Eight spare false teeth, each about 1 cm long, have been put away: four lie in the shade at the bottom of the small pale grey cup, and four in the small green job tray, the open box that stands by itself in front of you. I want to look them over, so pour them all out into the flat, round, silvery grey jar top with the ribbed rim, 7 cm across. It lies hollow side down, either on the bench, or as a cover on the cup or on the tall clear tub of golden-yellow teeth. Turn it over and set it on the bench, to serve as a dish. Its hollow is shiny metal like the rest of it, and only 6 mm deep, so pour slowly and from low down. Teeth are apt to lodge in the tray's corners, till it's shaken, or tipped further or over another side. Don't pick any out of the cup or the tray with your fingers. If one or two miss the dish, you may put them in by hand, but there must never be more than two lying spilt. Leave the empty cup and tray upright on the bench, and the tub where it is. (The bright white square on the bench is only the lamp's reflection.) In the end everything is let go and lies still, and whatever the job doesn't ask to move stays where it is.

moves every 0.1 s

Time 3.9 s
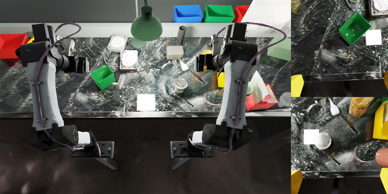C562 R571652365499587548600500502095 L425651364501587550600500499094

R495513503
R491527507499500500500
R486536510498500500500
R486534513
R488530516504503500500
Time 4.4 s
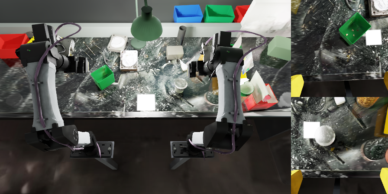C562 R566667366498591541600501504095 L425651364501587550600500499094

R492518513505503500500
R492517515506503499500
R491520516505503499500
R488530515503502500500
R491522513503503500500
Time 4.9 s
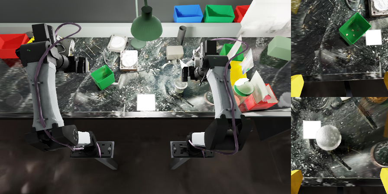C562 R561679369498592540600501504095 L425651364501587550600500499094

R491523515504503500500
R490527517503503500500
R488535517
R491528515
R492522515502502500500
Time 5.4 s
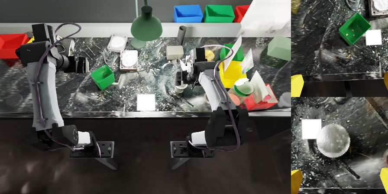C562 R556692372498592539600501503095 L425651364501587550600500499094

R493516515503502500500
R493517513
R494517510
R496513508
R497510508
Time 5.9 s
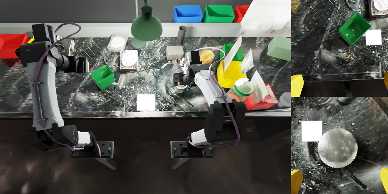C562 R554699375498592540600501502095 L425651364501587550600500499094

R497508507
R497509506500501500500
R497509505
R497510504
R497507503
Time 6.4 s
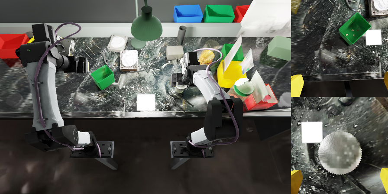C562 R552702377498592540600501502095 L425651364501587550600500499094

R498505502
R499503502
R500502501
R500503500
R500503500
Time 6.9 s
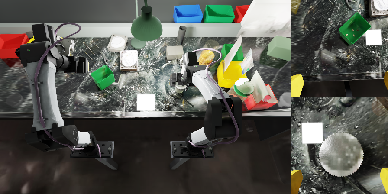C562 R552702377498591540600502502095 L425651364501587550600500499094

R500502500
hold
hold
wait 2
R500506502
R500511505
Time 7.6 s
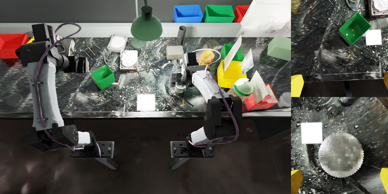C562 R552703378498592540600501501095 L425651364501587550600500499094

R500517507
R500517509
R501514509
R501510509
R501507508
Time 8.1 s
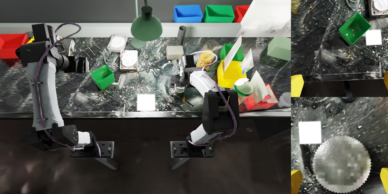C562 R552710380499592539600501501095 L425651364501587550600500499094

R501507507
R501507506
R502508505
R502508505
R501506504
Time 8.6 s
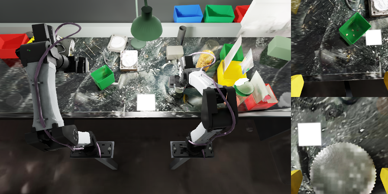C562 R552713382499592540600501501095 L425651364501587550600500499094

R501503503
R501501502
hold
hold
hold
hold
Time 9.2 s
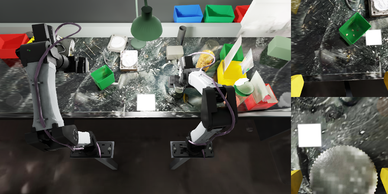C562 R552713382498592540600501501095 L425651364501587550600500499094

R501501499499500500460
R501500499499500500460
R501495499500500500460 L506503501502503497500
R501489499500500500460 L511505501504507495500
R496475499499500503460 L520509502507511491500
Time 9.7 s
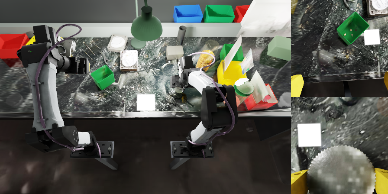C562 R552713382499592539600501501074 L426653364504586550600497496094

R492461498498500506460 L527508503511516489500
R492460499500500506490 L522503504511513490500
R483464496499500513490 L524501506513515489500
R475471490497501520490 L526502508514517488500
R468474490495501525490 L531506507515519486500
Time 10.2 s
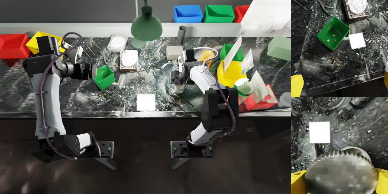C562 R547705381488593536599512502074 L435658364524579556597485480094

R465472492496501528490 L533505507516521485500
R463470492496501530490 L534503508517521484500
R462470492496501531490 L534501508518521484500
R461469492496501531490 L535501507518521484500
R460467493497500531490 L535499506519522484500
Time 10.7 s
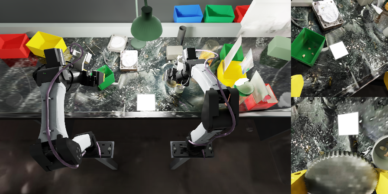C562 R535700378459587528590543498074 L446664365549565558586472457094

R460465494497500531490 L535498506520522484500
R460464495498500532490 L535498505520522484500
R459463495498500532490 L536498504520522484500
R459464494498500532490 L536497503520523484500
R459466492497499532490 L536496502520523483500
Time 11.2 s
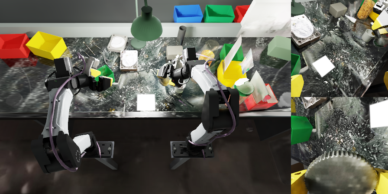C562 R523693377433570524571570491074 L457670366572544553568467435094

R459466491497499532490 L534496502520522483500
R458465492498498532490 L532497502518521484500
R459463493499498532490 L530497502517520484500
R461461494499498531490 L527495502516518485500
R464460495500498531490 L524494500515517486500
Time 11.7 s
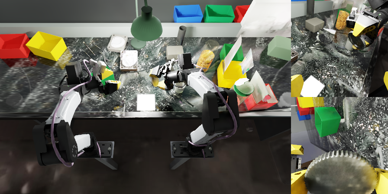C562 R510689373414547521544588482074 L468674367588523541547468417094

R468460496501498528490 L521493499514515488500
R471460496502498526490 L519492499514514489500
R473460497503498524490 L518493498513513490500
R475461497503498523490 L517494498512512491500
R477462497504498522490 L517494498511511492500
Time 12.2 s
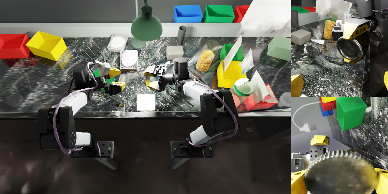C562 R500683372405523521519596477074 L475676368595508530531473409094

R478464498503498521490 L518493498510510493500
R484472499503498515490 L519493497509508495500
R490477499504498510490 L517492497508505496500
R495480499505498506490 L514493498506503497500
R496486498504498504490 L511497500504501498500
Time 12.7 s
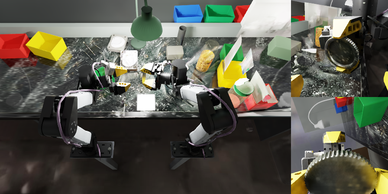C562 R496678372403510521505597478074 L482674368598501522521479405094

R497490497503498503490 L509500502
R497492496502498502490 L509501503501500499500
R497494496502498501490 L509501503
R498496497 L508501504501500499500
R499497498 L505500504
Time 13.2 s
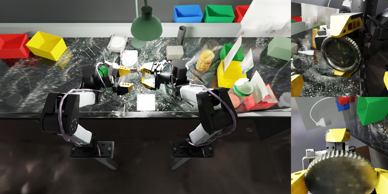C562 R495676371402508520504598479074 L486675368598500520519479404094

R500497499 L502499504
R500497500 L500498504
R500497500 L500497503
R500498500 L500498503
R500497500 L500498503
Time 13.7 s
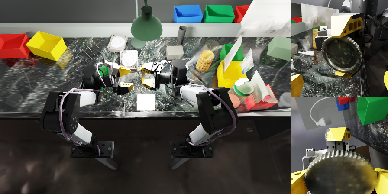C562 R495676371402508520504598479074 L486675368598499520519480404094

R500498500 L500499503
R500498500 L501499503
L501499502
L501499501
L500498501
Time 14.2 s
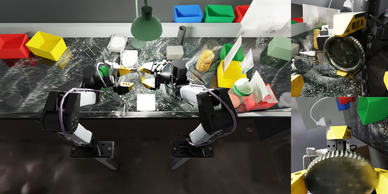C562 R495676371402508520504598479074 L486675368598499521520480404094

hold
hold
hold
L505500501
L510500502
L517500503
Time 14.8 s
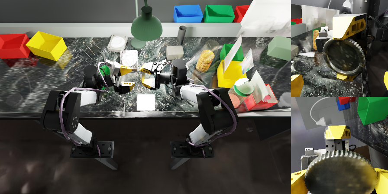C562 R495676371402508520504598480074 L488674369598499520519481404094

L520501505
L514501505
L512502506
L511502506499497499500
L512502505
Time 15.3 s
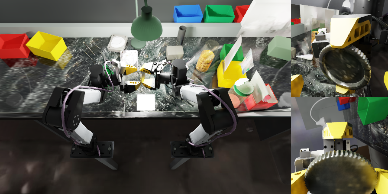C562 R495676371402508520504598480074 L495675370598499520519480404094

L510501504
L508498504
L507497505
L508498504
L508500504
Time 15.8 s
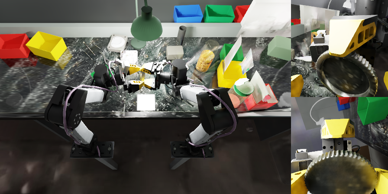C562 R495676371402508520504598480074 L498675371598498520520480404094

L505501503
L503500502
hold
hold
hold
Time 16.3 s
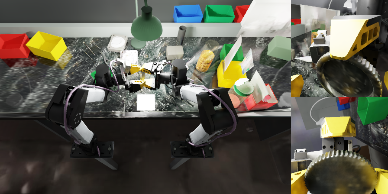C562 R495676371402508520504598480074 L499675371598498521520480404094

hold
L500500500500500500460
L500500500500500500460
R500499500500500500522 L500500500500500500460
R500499497500498501522 L498501503500499500460
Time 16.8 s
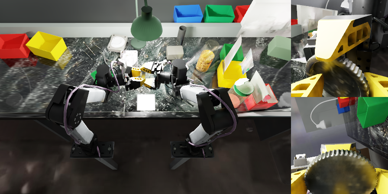C562 R495676372403509522504598479084 L501675370598498519518480404036

R499498496500497501520 L497501505499498500460
R500499497 L498501503499499500474
L499501501499500500490
L500501499499501501490
L500501499499501500490
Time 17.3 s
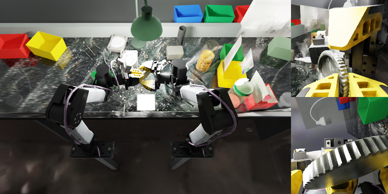C562 R495675371402508519504598480094 L500675372598498521520480404011

R510500499 L491502497499501501490
R519499497 L482502495500501502490
R531501494500502498500 L478506493499501506490
R540506492498503495500 L481509488499502509490
R535515492497505490500 L488511485498504512490
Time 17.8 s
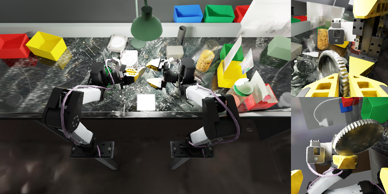C562 R504671371403507523504599485094 L493676373597504525525479405011

R526522493496507486500 L492516486497504513490
R518529495496509482500 L494518489495504514490
R517530501497513479500 L493518490495503515490
R519530505498516476500 L492519490495503517490
R520530507498518475500 L491520490496502518490
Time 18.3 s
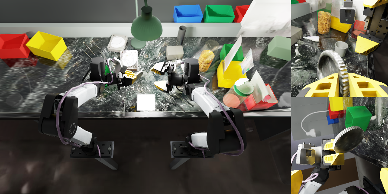C562 R511676370410525534521597485094 L490681372595522523527478406011

R521530507498518474500 L489523490495501521490
R521530507499519473500 L487527490494501524490
R521529506499518473500 L485528490493500526490
R522528506499518473500 L484530489492500527490
R524527507500519473500 L483534488490500528490
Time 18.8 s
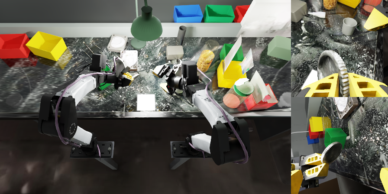C562 R516683371428547551544588481094 L485687373584549524536482408011

R525526507500520473500 L483537487489501529490
R526525507500520473500 L483536487489501529490
R528525507500520473500 L484534486490501529490
R529525507500520473500 L483532487490501529490
R529524506501520473500 L483530488490501529490
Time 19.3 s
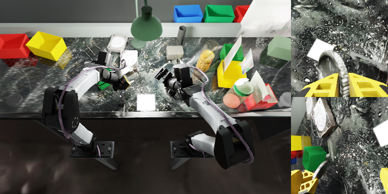C562 R521689373454561564563574474094 L480699372562576518543486411011

R530523506501521472500 L482529489490500529490
R531524505500521472500 L481529489490500529490
R533526504499522472500 L480529488490500529490
R534527504499522472500 L479528489490500529490
R534525503500523472500 L479527488490499529490
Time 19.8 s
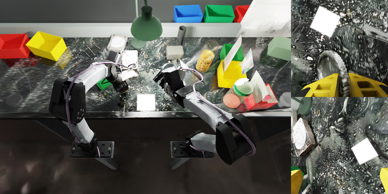C562 R527695375486567573575555464094 L474709372532594510547493412011

R534523503501523472500 L478526488490498529490
R534522502501523472500 L479532488491498527490
R534519502501522472500 L480538489492498524490
R528512501501517478500 L485530489493498517490
R527509501502517478500 L486537487493498513490
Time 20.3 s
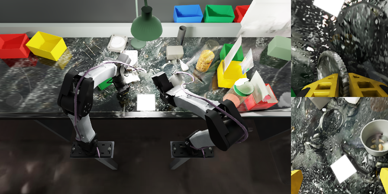C562 R533702376518565574579535450094 L472715373509599507548502413011

R527509500503518477500 L486545485491498510490
R500500500500500500500 L500500500500500500490
R500500500500500500500 L500500500
R500496499 L500495496
R505504499499502497500 L500496496
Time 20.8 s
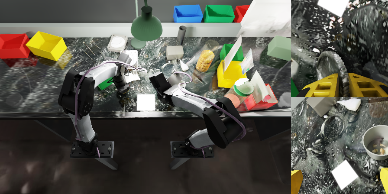C562 R532700378521562576578536449094 L472715375508599510549505413011

R507508497497502495500 L500496495
R507508497497502495500 L499498493
R507508498497502495500 L499499492497500501490
R507508498497502495500 L499499492497500501490
R507508498497502496500 L499499493
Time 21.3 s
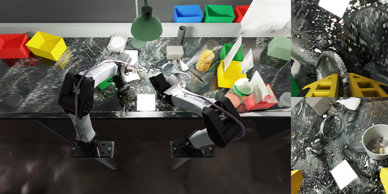C562 R532701378521562575579535449094 L472715375508599510549505413011

R506506497498502496500 L499499493
R505503498499501497500 L500499496
R504501498 L501499497
R503501499
R502501499
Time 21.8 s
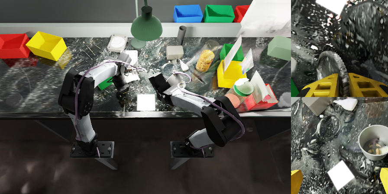C562 R534702377524562575579532448094 L471715373507599508549503413011

R502501499
R501501499
L500498499504503498490
L500496497508505497490
R504503499500503496500 L500497494514508495490
R508505499500505493500 L499500491517511494490
R512509499501509487500 L501504493520513494490
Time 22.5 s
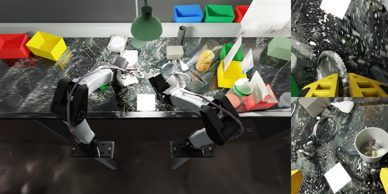C562 R536703377529561573579528446094 L470714370511598518545511412011

R515509500502512484500 L503506497522514494490
R516507500503514482500 L506507500524515493490
R516502502505515482500 L506505502525515493490
R516499503506515482500 L507503503526515492490
R516499502506514482500 L508501504525515492490
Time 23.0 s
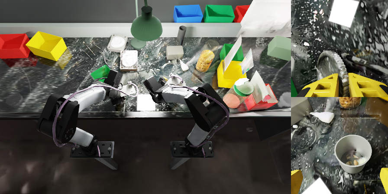C562 R542709377554551567574508434094 L468718365521590538533530411011

R511497500506511487500 L509499507520512493490
R510496499505509488500 L510498508517510494490
R508496499505508489500 L509499507515509495490
R508498500505508489500 L507501503514509495490
R507499499504507490500 L506501502512508496490
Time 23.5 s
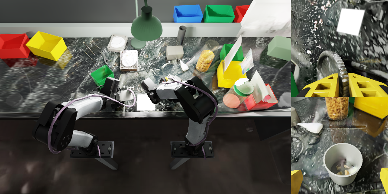C562 R547710377568539562567500426094 L470720364529582549526542413011

R504497499503505493500 L506501502512507496490
R502494500503503496500 L505502502512507496490
R500494500502501498500 L504503501511507496490
R500496500 L504502501509506496490
R499497500 L503501501506504497490
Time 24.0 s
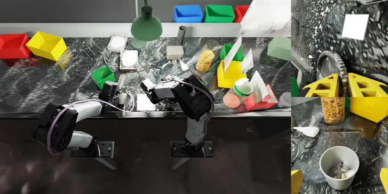C562 R548710377571535560565498424094 L470721364534577555523550416011

R499497500 L503500501504503497490
R499498500 L502500501503502498490
L501501500503502498490
L501501500503502499490
hold
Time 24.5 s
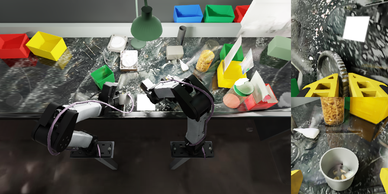C562 R548709377572535560565499424094 L471721364536575556522551417011

hold
hold
hold
hold
L499502499
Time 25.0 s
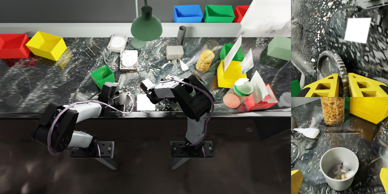C562 R548709377572535561565499424094 L471720365537573557522553418011

R502505503 L499502499499500500523
R505509505 L499501499499500500523
R510517509501500501500 L499501499499500500518
R515524511
R517526512 L501501495
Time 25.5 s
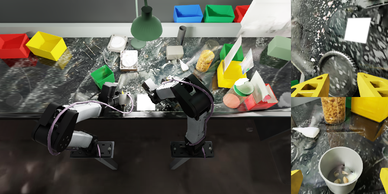C562 R550713379572534561565499424094 L471721365537574557522553418032

R513523513 L502501491
R508519513 L503499484
R506517511 L504495479
R505513507 L503481480
R503510504 L500470483499496501500
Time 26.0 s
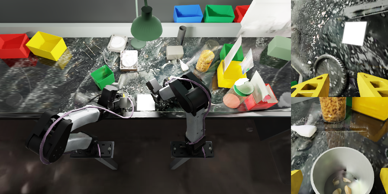C562 R553718383572532561565499424094 L473717359540572557520553418032

R502508502 L496476489498495501500
R502508500 L485475496496494497540
R503509499 L474476499494492493540
R503509499498500502500 L475477500494493492540
R503508499 L476476501495496487523
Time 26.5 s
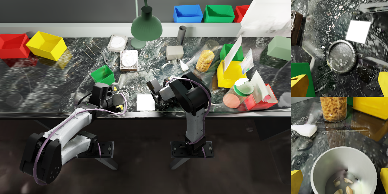C562 R553719383572533561565500424094 L465708358539570559532550420087

R501505499 L475480502494498484513
R500503499 L478485501495499486500
R500501500500500500460 L481482501496501484500
R500500500500500500460 L482479503498502482500
R500500500500500500460 L482479504498501483500
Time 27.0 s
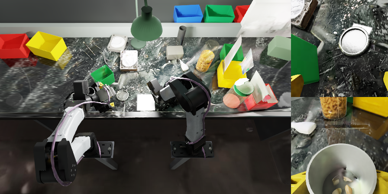C562 R553720383571534561565500424058 L451704361545566560550537422094

R500500500500500500460 L481482508498502482500
R500500500500500500460 L481484510499503479500
R500500500500500500460 L485486509499503482500
L485489513501503481500
L486489518502504480500
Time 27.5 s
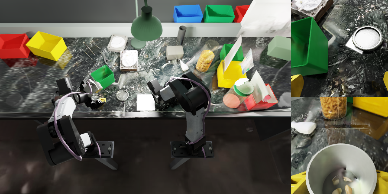C562 R553720383571534561565500424058 L440703365556558560560522423094

L486491519502503482500
L484495524504502482500
L486496527506503482500
L484499530506502482500
L486499529506503485500
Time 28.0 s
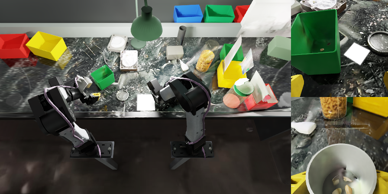C562 R553720383571534561565500424058 L432708374566545560565506424094

L491496525507503488500
L494495521506503490500
L496496517505502491500
L496496514503501491500
L496496512502501492500
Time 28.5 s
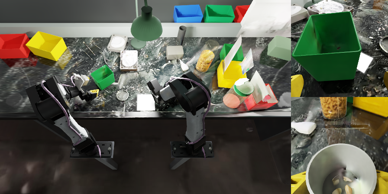C562 R553720383571534561565500424058 L429710380571536561564505423094

L496496511501501493500
L497496511501501493500
L497497510501501493500
L497498509500501493500
L498497507500501494500
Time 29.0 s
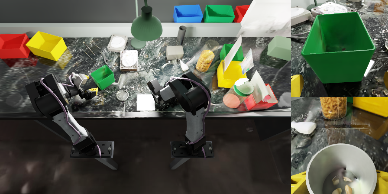C562 R553720383571534561565500424058 L427711384572532561564503423094

L499496505500501495500
L500495503500501496500
L500495502500501496500
L500495502499500496500
L500496502499500496500
